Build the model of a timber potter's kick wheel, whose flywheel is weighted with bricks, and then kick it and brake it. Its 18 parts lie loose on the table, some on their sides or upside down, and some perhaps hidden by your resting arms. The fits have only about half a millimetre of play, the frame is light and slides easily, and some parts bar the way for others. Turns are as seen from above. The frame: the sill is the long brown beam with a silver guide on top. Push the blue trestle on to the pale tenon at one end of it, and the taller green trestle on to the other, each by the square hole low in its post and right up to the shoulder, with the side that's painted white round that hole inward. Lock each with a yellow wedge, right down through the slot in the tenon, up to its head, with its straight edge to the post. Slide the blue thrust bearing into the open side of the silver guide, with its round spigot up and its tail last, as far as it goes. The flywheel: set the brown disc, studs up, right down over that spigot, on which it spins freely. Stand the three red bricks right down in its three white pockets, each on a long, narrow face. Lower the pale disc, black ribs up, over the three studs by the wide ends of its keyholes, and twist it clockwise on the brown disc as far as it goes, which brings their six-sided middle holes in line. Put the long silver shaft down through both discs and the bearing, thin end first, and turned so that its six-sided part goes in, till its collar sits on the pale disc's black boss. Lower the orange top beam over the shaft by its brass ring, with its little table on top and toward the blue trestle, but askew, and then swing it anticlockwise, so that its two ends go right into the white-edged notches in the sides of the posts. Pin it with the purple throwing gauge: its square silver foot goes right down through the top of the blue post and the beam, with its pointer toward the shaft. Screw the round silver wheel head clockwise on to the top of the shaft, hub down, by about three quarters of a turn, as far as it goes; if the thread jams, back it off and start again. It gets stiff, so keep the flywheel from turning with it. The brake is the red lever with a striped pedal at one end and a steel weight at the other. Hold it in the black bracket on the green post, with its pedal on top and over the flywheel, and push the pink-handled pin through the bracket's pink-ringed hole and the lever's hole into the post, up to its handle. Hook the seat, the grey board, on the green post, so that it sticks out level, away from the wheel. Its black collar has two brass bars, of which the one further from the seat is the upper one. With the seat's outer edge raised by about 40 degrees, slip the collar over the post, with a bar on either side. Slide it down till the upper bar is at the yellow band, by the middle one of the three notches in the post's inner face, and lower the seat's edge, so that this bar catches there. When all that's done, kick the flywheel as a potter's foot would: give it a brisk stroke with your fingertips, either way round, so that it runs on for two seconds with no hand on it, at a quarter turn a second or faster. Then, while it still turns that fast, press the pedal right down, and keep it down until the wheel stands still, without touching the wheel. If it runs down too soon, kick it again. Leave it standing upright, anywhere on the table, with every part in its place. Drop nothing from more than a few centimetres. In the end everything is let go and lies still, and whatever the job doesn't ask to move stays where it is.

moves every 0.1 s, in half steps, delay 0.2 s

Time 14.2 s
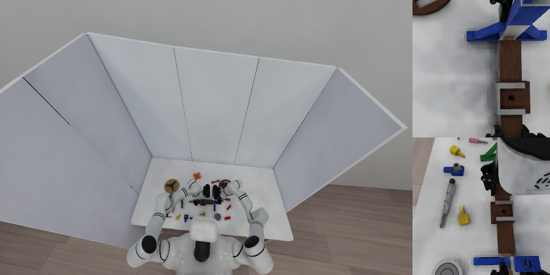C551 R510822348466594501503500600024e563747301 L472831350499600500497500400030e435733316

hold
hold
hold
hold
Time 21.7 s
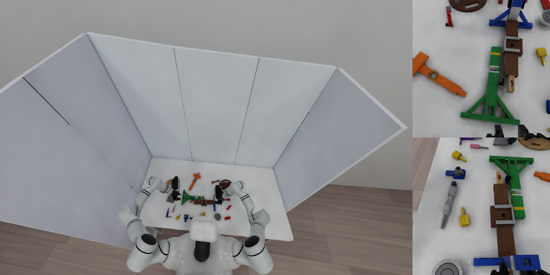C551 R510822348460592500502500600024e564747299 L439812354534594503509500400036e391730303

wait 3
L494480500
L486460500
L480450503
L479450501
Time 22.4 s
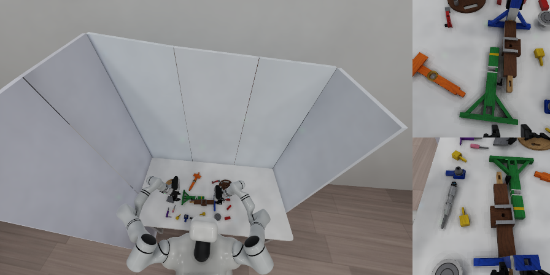C551 R510822348460592500502500600024e564747299 L438809354534594503509500400037e390728303

L487470501
L496490501
hold
hold
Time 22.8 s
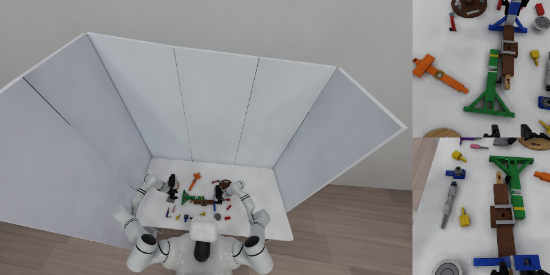C551 R510822348460592500502500600024e564747299 L436803354534594503509500400037e388725303

R500500500500496500490 L527500502504504513500
R500500500500490500490 L557498504508506528500
R500498500500490497490 L576504507508510526500
R499498499500490500490 L573514509508510520500
R500500497500490500490 L558518505505506517500
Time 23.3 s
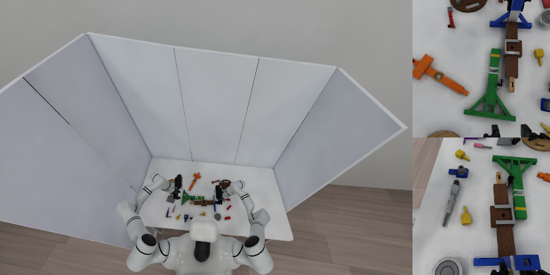C551 R510822348461592499497500600024e564747301 L445803355520598506506505400037e394725309

R501500499499492499490 L562520504505506514500
R499500499500490500490 L564528505504506516500
R500500497500490500490 L559526504503506514500
R500500497500492500490 L557530504503506514500
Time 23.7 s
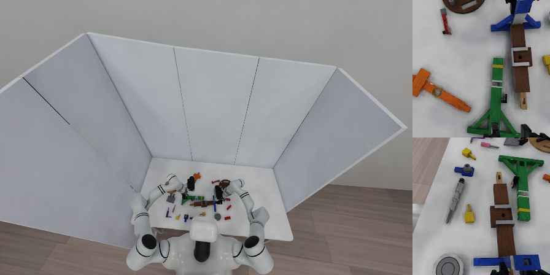C551 R510822348461592496491500600024e563745302 L456808356508599509503509400037e408726316

R500500497500492500490 L552536505504504516500
R501500499500492500490 L549534502504504513500
R501500499499494499490 L534522500503504509500
L520522500501502507500
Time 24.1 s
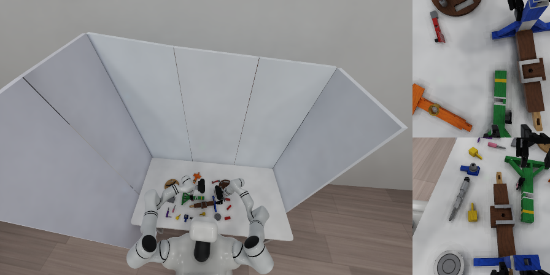C551 R510822347461592494485500599024e563745303 L466815357498599511499511401037e423727319

L513526504501502507500
L513526502
L511520500501502504500
L507516502
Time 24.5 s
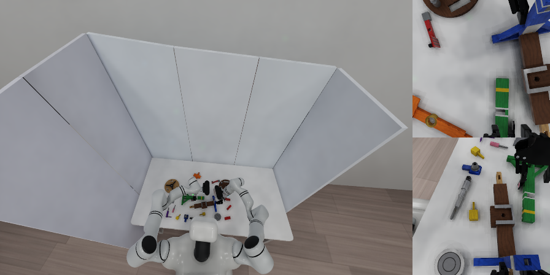C551 R510822348461592494485500599024e563744304 L469819357494599512497512401037e430728319

L507514502
L506512503500502503500
L507512502
L508512500501502504500
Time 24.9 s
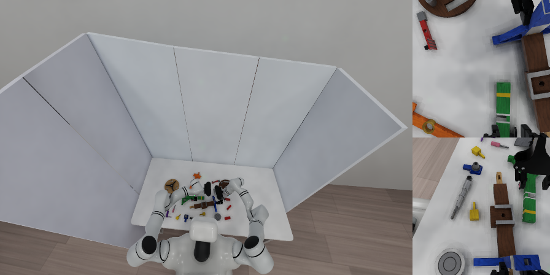C551 R510822347461592493484501599024e562744304 L470823358491599512496512401037e435729319

L503510500
L506504500
hold
hold
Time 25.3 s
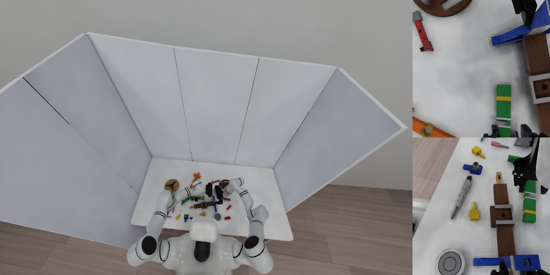C551 R510822347461592493484501599024e562744304 L471825358490599513496512401037e438730318

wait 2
L497518503
L496530504
L496532501
L499526501
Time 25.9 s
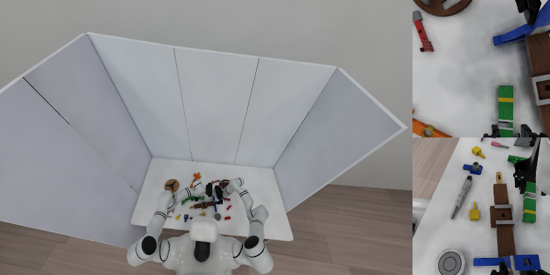C551 R510822347461592493484501599024e562744304 L471827359490599513495513401037e439730317

L499516499
L500512500
L499512501
L499514501
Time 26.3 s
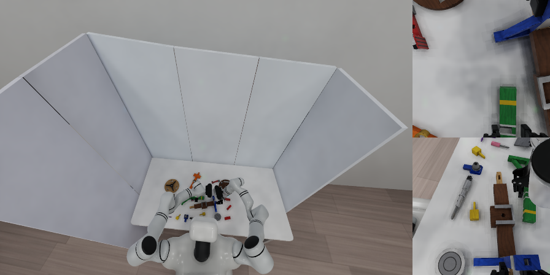C551 R510822347461592493484501599024e562744304 L470831359490599513495513401037e441732316

L500514500
L500514500e510494502
L500510500e508492503
L501504501500498500493
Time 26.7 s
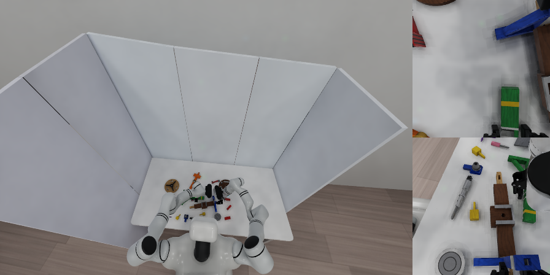C551 R510822347461592493484501599024e562744304 L470835359489599513495512401037e442732316

L500502503500498500493
L500502500500500500466
L501500499499500499469
L501500499499500499476
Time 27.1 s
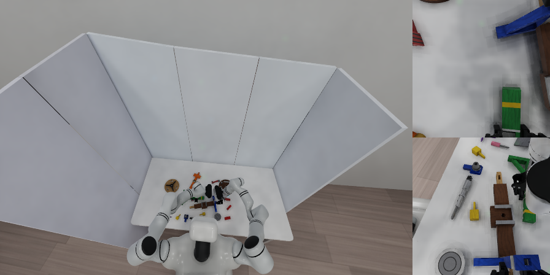C551 R510822347461592493484501599024e562744304 L470835360489599513495513401026e443731316

L501500499500498500476
L501500499500498500476
hold
hold
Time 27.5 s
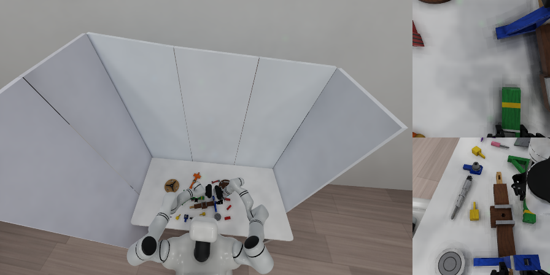C551 R510822347461592493484501599024e562744304 L470835359489599513496513401026e442731316

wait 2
L492468500
L484436501
L473426510507494487490
L469430508513488476490
L462448507513486473490
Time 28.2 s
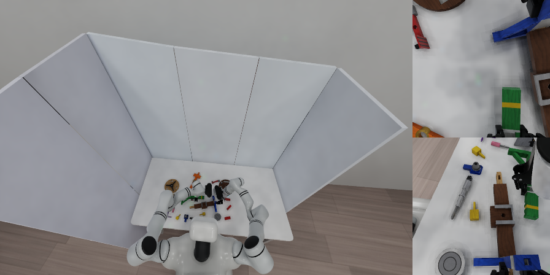C551 R510822347461592493484501599024e562744304 L470825358494599514497514401026e432729318

L465462509513484470490
L473470507515484469490
L474472505515484469490
L476474504513484470490
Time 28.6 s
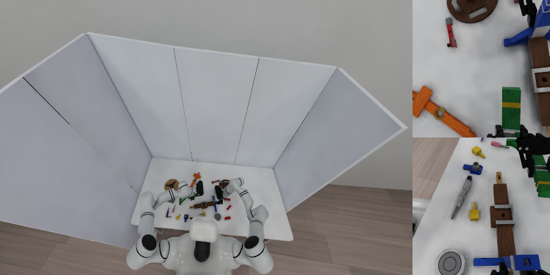C551 R510822347461592493484501599024e562744304 L465816359514596524512522403026e409729314

L473476504513482470490
L477476503513484468490
L476478501513484468490
L476478501515484469490
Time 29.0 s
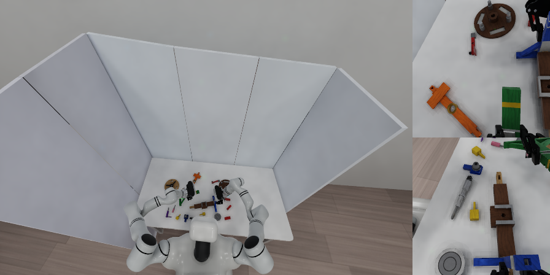C551 R510822347461592493484501599024e562744304 L463811359530589533526526407026e394732303

L477480500513484470490
L477482500512484469490
L477484500513484468490e477516411
L477486500513484468490e483510416
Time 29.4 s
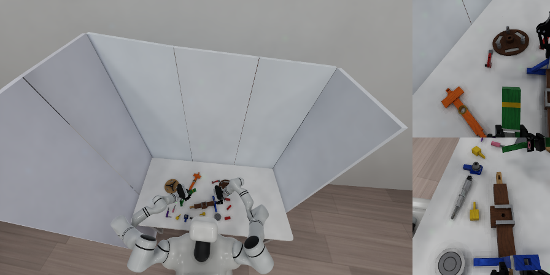C551 R510822347461592493484501599024e562744304 L459806360547575547544527414026e383736284

L479490498512482466490
L479490498512482466490
L477494500512484469490
L477494505506488483490
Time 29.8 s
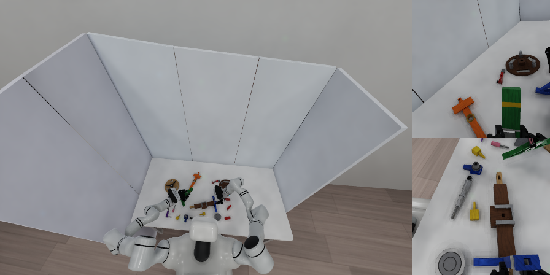C551 R510822347461592493484501599024e562744304 L457803359557559558556523421026e379735273

L470484518513488485490
L479490507515486472490
L480494500516488471490
L486492503517488469490
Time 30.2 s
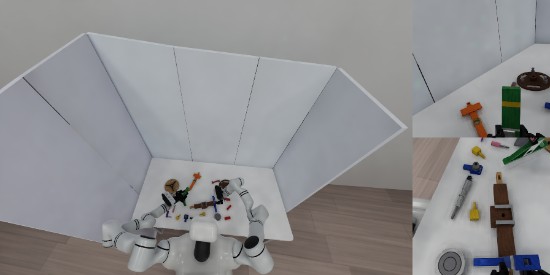C551 R510822347461592493484501599024e562744304 L452803360559544567568516429026e375728279

L487496498516488468490
L487498496515488469490e539564465
L496498496509492483490e526544466
L502506493504496490490
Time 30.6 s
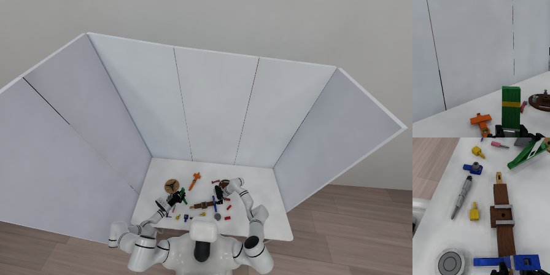C551 R510822347461592493484501599024e562744304 L447802361559520578579506438026e381736278

L497508500504496490490
L499512499503498492490
L503510497503498492490
L500510500504498490490e531532486
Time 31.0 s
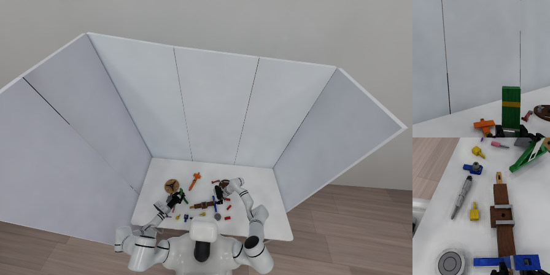C551 R510822347461592493484501599024e562744304 L446804360558514580581502441026e386743274

L503506497503498492490e526526483
L503504494
L503500497
hold
